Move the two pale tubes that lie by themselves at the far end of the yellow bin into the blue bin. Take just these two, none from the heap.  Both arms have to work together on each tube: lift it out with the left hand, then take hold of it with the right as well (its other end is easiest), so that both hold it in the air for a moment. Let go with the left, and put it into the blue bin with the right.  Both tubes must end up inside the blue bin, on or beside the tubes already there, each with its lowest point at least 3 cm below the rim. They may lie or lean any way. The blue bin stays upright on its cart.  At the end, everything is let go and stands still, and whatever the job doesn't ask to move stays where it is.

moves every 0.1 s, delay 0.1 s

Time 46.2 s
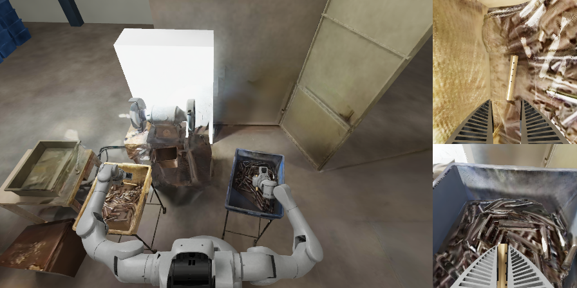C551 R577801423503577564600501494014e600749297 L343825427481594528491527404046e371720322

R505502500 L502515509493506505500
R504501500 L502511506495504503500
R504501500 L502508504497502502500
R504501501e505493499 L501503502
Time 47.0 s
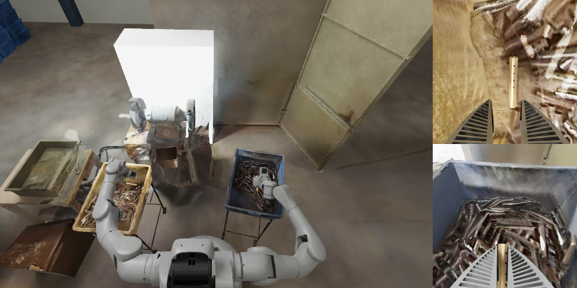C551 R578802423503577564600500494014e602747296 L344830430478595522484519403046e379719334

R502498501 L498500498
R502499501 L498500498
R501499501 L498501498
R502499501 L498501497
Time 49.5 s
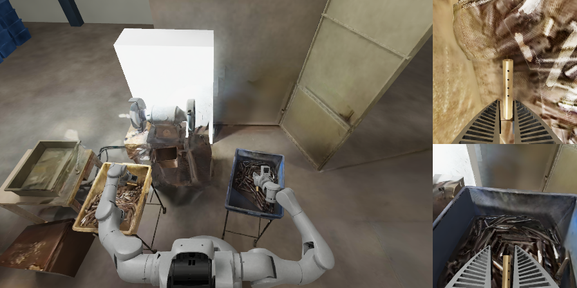C551 R575785421500567574600501499037e606743288 L343839429478594524484521404019e381722335

R494497491e497508491
R495497493501498500505 L502501501
R497490496503498499505
R497491495503498499500 L502501500
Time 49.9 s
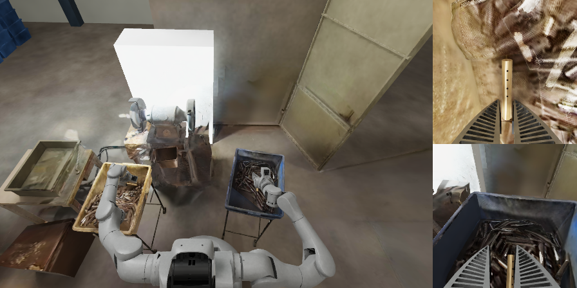C551 R573780419498564577600501502041e605744283 L342840429478594524484521403019e381722335

R497496495 Le497500497
R498497496501499500500 L501501500501500500500
R498496497
R498499497
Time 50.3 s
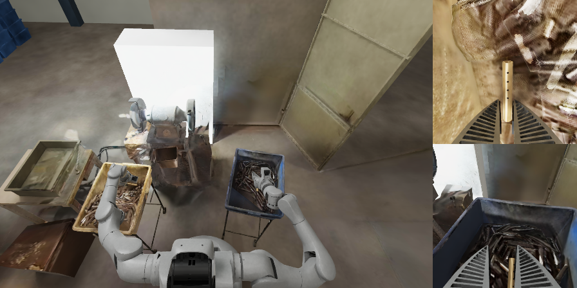C551 R572778418497562578600501503041e605745281 L343840429477594525484521404019e381723334

R499498497501499500500
R499496497
R499499497501499500500
R499499498 L501501501
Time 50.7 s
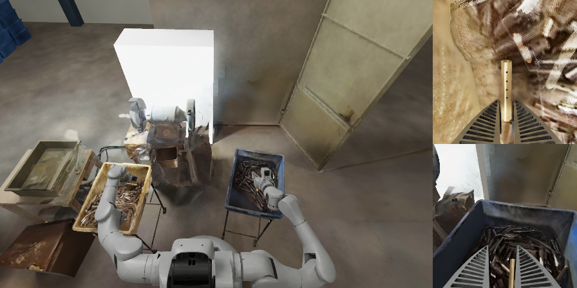C551 R572775417496561579600501504041e605746280 L343840429477594525484522404019e380723334

R500501498
R500501499
R500502499
R500502499
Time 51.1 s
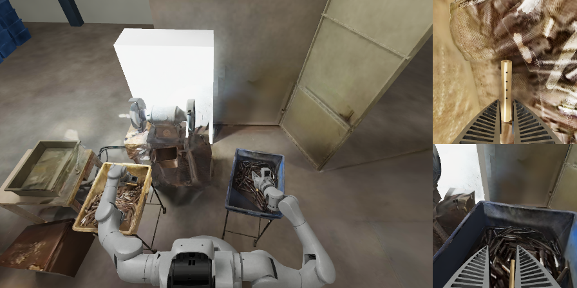C551 R571775417496560580600501505041e605746280 L343840429478594525484522404019e381723334

R500502499
R500502499
R500502499
R500502499
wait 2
L500500500500500500482
L500500500500500500482
L500500499500500500488
L500500500500500500488
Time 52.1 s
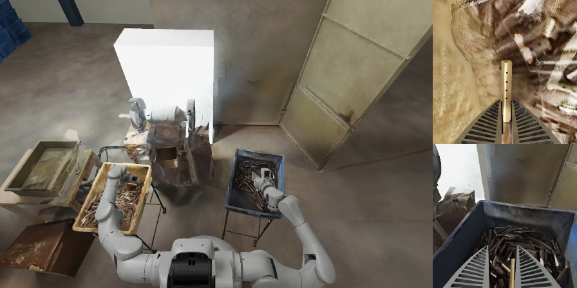C551 R571776417496561579600501505041e605746280 L343840429478594525484522404013e381723334

L499500499500500500488
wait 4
L500495500
L500491501
L499482500500498499490
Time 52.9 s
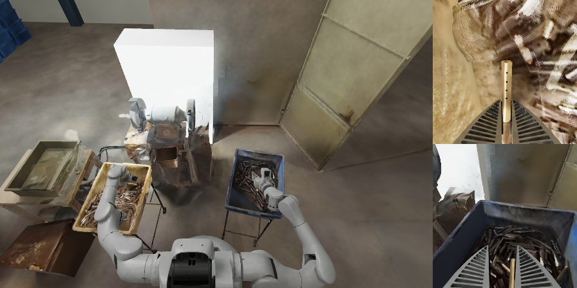C551 R571776417496561579600501505041e605746280 L343839429478594525483522404013e379722332

L499474500500497498490
L499465498504494495490
L501460496509492492490
L499460488513489490490
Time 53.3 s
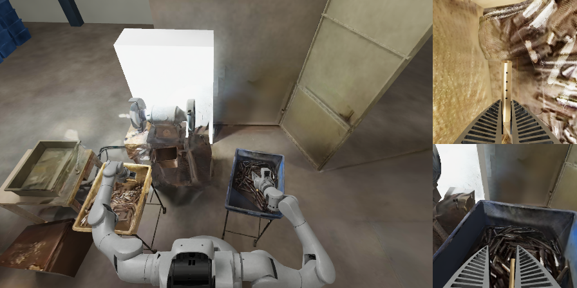C551 R571776417496561579600501505041e604746280 L346824430485594531493530405013e372720323

L499464482514486488490
R494499499501499500500 L498466478515485487490
R487498499502498501500 L499468478515486487490
R475497498503495503500 L498471475515486487490
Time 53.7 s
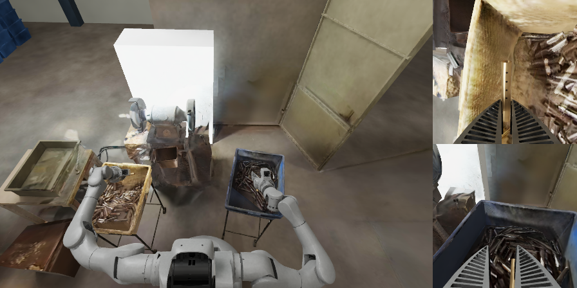C551 R569776416495560580600501506041e604747279 L349805428496585553520552417013e362713302

R468496498504494504500 L499474474514486487490
R461495497505493504500 L505478473512486487490
R456494497506492505500 L517479472512485482490e495533437
R453493497506491505500 L533485469508486477490e496545441
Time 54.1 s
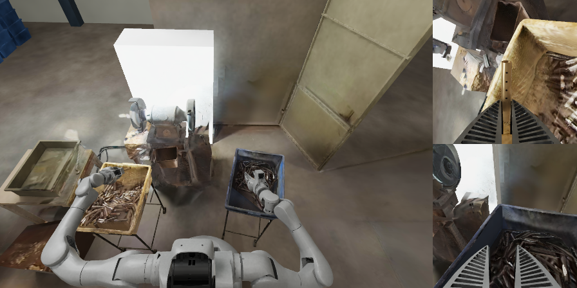C551 R554774415484554583599505516041e602750276 L352789427501573569539563433013e359708286

R453493497506492505500 L538493466504488475490e499544452
R454492497506492505500 L552507474496495477490
R454491497507491506500 L564504487493500478490
R455491497507491506500 L566494494493502479490
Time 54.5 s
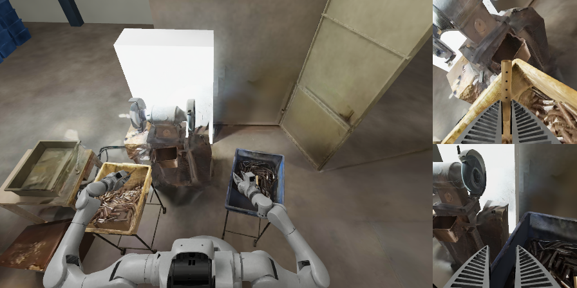C551 R535772414470545584595509529041e599754274 L373787417518571568564544437013e359719275

R455493497506492505500 L567492495494502479490
R455492498506492505500 L567491496494502479490e503515513
R456487499507492505500 L567492496493503479490
R456486499507492505500 L568489498494503479490
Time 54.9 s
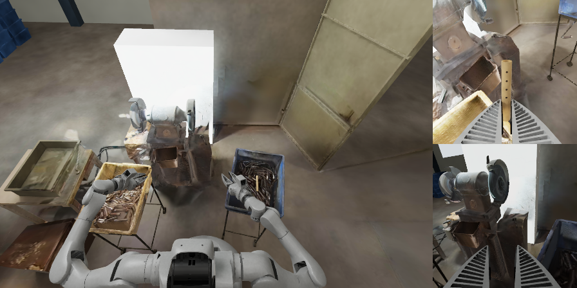C551 R517771411457537582590513541041e596757273 L402786413543568559571515431013e360724280

R455486500507492505500 L566489499494502479490
R456486501508492505500 L567490498494502479490
R458486501508492505500 L567490498494502479490
R458486501507492505500 L569491497494502478490
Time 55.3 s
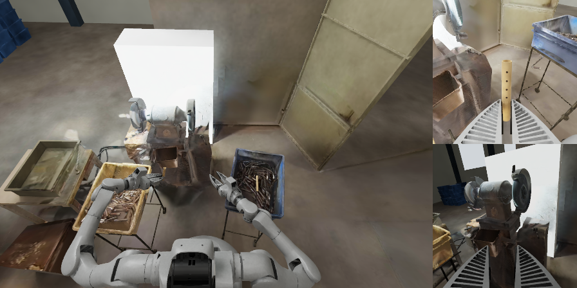C551 R498769409445527579583515553041e592761274 L430784411564558551569487429013e363733286

R458486502507492505500e481517510 L569491497493502478490
R463486503507493505500e481516509 L568492496493502478490
R468487502506494505500 L568492496493502478490
R479489503504496503500 L561494496494502480490
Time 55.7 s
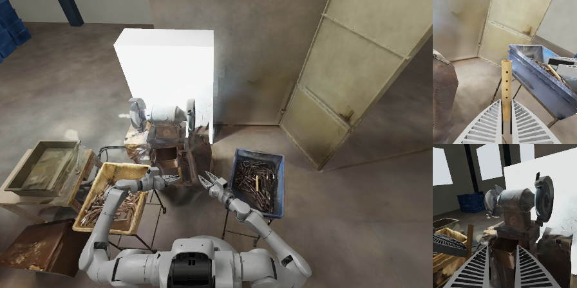C551 R482767408435517574576515563041e587765277 L458781409580540544558461429013e370745292

R487491503503498502500 L553494497495502483490
R494494503 L537495499496501488490
R499496503 L525495500497501492490
R501496502 L512498501499500496490
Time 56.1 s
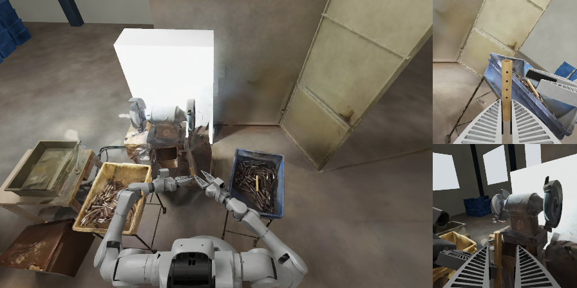C551 R479765408433515573575515565041e585767278 L474780408587527540549447430013e377754295

R500496502 L504500501e506506500
R500496502
R500496502
R501497502
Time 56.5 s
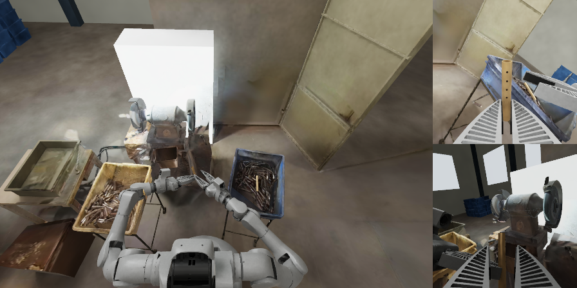C551 R479765408433515573575515565041e585767278 L475779409588526541548446431013e378756295

R501497502
R500498501
R500498501
R501498501
R501497501
R501498501
R501498501
R501498501
R501498501
R497499505
R493500508
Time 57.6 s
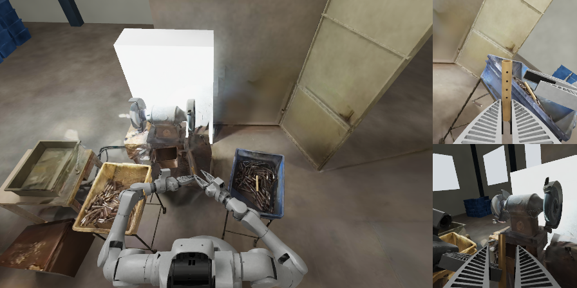C551 R478765409433515573575515565041e584768280 L475780408588526540548446431013e379756295

R488501514
R485502519
R485500519501500500495
R487499518501500500495
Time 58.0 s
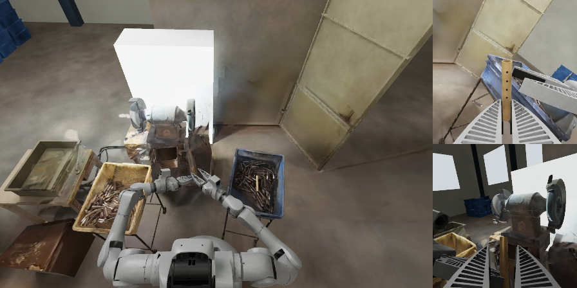C551 R472766414433514573574515565040e580770285 L475780408588526540548446431013e379756295

R491499513501500500491
R494499508501500500494
R496499503500500500491
R498499502500500500494
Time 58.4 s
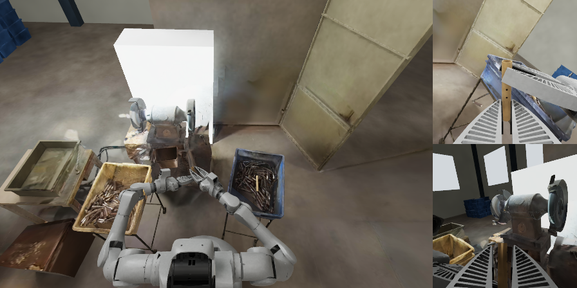C551 R470766417433514573574514565027e577771288 L475780408588526540548446431013e379756295

hold
hold
hold
hold
R500500500500500500477
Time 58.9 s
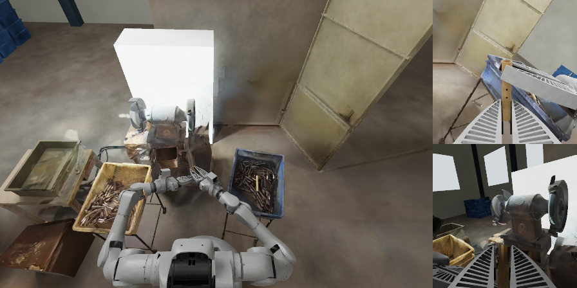C551 R469766417433514573574514565024e576771289 L475780408588526540548446431013e379756295

R500500500500500500477
R500500500500500500487
R500500500500500500487
R500500500500500500487
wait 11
L499499499500500500516
L498499499500500501516
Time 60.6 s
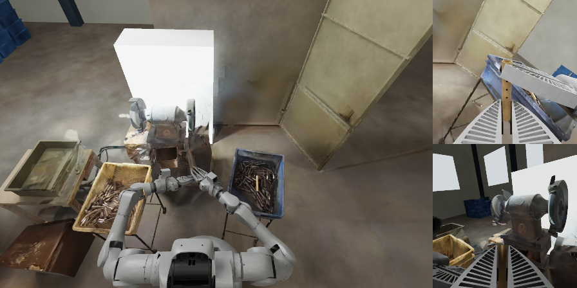C551 R469766417433514573574514565014e576771289 L475780408588526540548446431013e378756294

R505501500499501499490 L489497496501498503515
R509501500498502499490 L481496493501496504500
R523501501496504498490 L472495487502493506512
R535504500493506497490 L465496484503490508512
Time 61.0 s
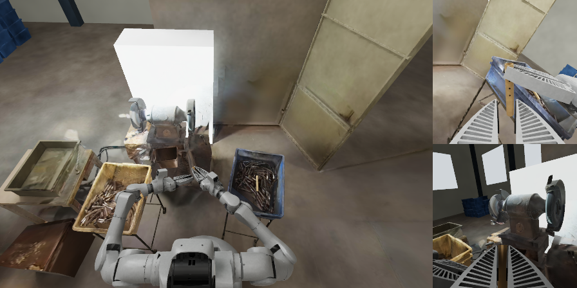C551 R474766418436517575577515563014e578770289 L466776407583530547556452432032e377755287

R550507500491508495490 L461498481502487508527
R559509499489510494490 L460500481502486508522
R564510498488511493490e510494498 L465501483502486506533
R565510497487511493490e506495503 L471500485502487505524
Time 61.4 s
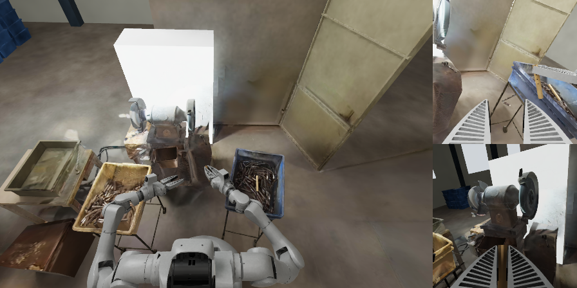C551 R494766420447529580585516550014e583767288 L451773403570535563572462442061e376755272

R564510498487511493490 L480501488501491503514
R565508500488512493490 L487501491500494502500e501496479
R568504502489512493490 L494501495500497501500e497494489
R568503503489512493490 L499501498
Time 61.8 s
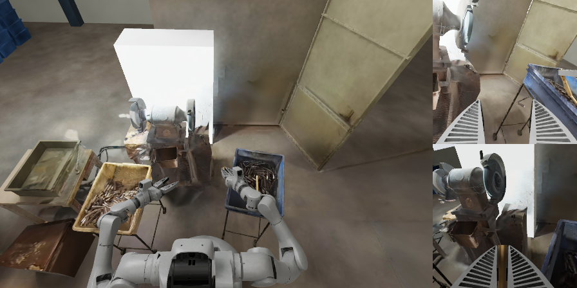C551 R525770420467550580594515530014e588763293 L442773399559537572580467451079e378756260

R568504504489512493490
R568504505489512493490e536460512
R562512505490511493490e537458506
R560519507490511492490
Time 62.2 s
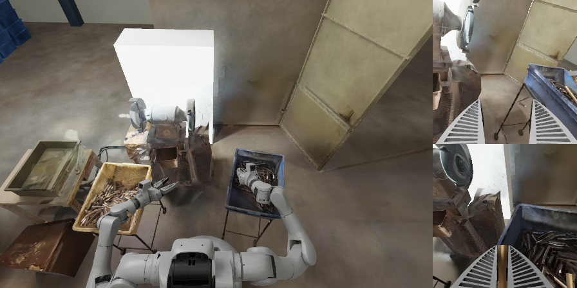C551 R550774422484565575599510512014e596754298 L442773399559537572580467451079e378755259

R546531506490510494490
R538536508492510495490e510483506
R526539507494508496490e509487503 Le495495500
R525535508496507496490 Le495494499
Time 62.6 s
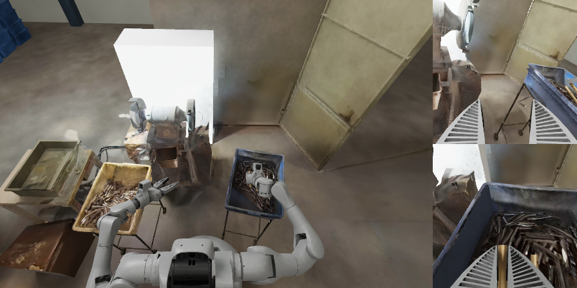C551 R565791423499575566600503499014e600747300 L443773399560537572580467450079e377755259

R515527507497505498490
R507521505498503499490
R503512504e505494499
R501508502e508490496
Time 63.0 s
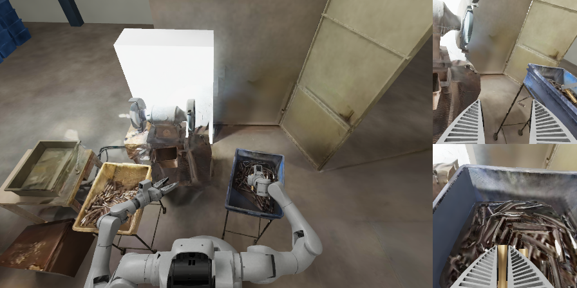C551 R568802424503578563600501494014e600747301 L442773399559537572580467450079e376754259

R504499503
R501498501
R500498501
hold
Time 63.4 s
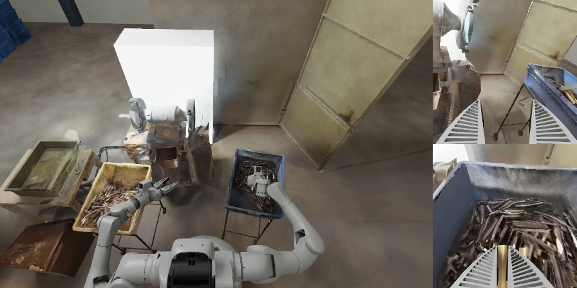C551 R569802425504577563600500494014e602745301 L442773399559537572580467451079e376754259

hold
R500499501501500500517
R500499501501500500517
R500500499500500500515
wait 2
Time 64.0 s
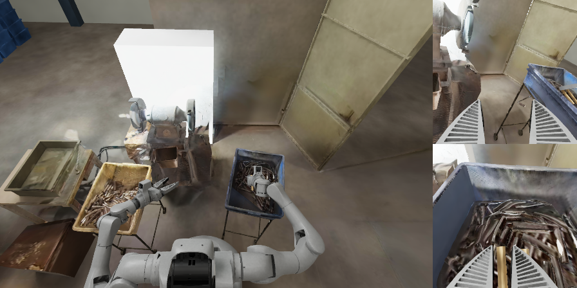C551 R569801425504577564600500494029e602745301 L442773399559537572580467451079e376754259

hold
hold
R500499499
R500499499
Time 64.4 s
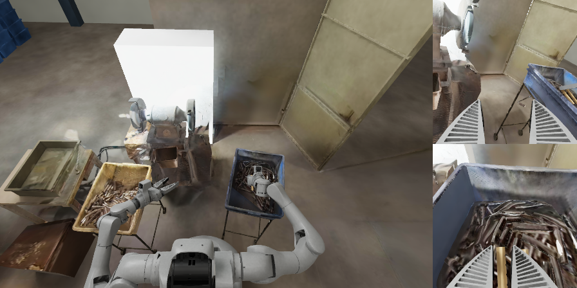C551 R569801425504577564600500494029e602744300 L442773399559537572580467451079e376754259

R500490497503500500509
R500482495505500500509e512488484
R499475489507500500527
R500466487510500499523
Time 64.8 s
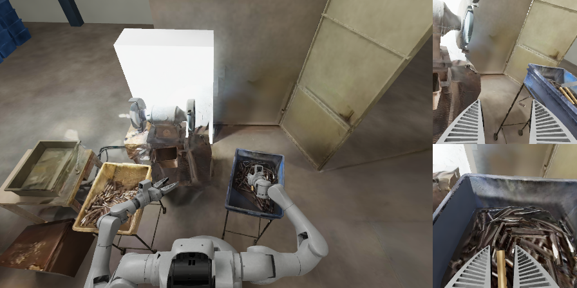C551 R570793425504572569600501493041e605742297 L442773399559537572580467451079e376754259

R498471483509499499534
R497479481507499499524e500508471
R498491484504499499513e494516480
R497497488502500500500
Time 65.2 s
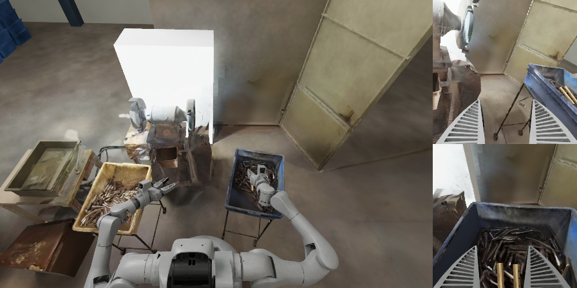C551 R570777420504561579600501494079e608739286 L442773399559537572580467451079e376754259

R499499494
R500501497
R501502499
hold
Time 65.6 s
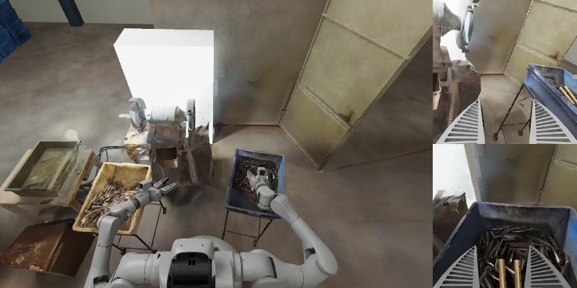C551 R569777419504561580600501494079e607741284 L442773399559537572580467451079e376754259

hold
hold
hold
hold
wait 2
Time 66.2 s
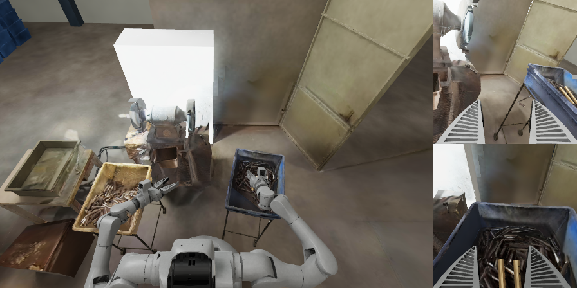C551 R569777419505560580600501494079e607741283 L442773399559537572580467451079e376754259

hold
hold
hold
hold
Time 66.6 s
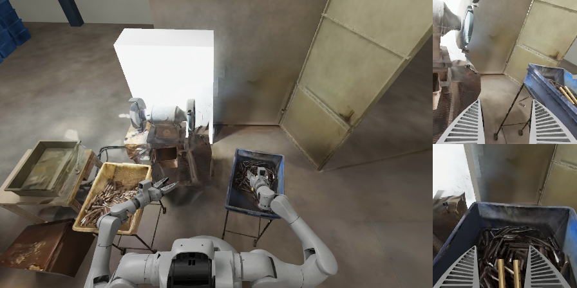C551 R569777419505560580600501494079e607741283 L442773399559537572580467451079e376754259

hold
hold
hold
hold
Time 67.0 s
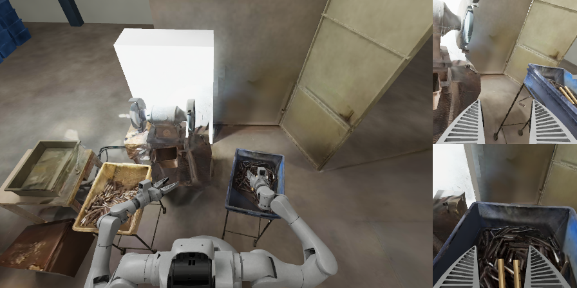C551 R569777419505560580600501494079e607741283 L442773399559537572580467451079e376754259

done
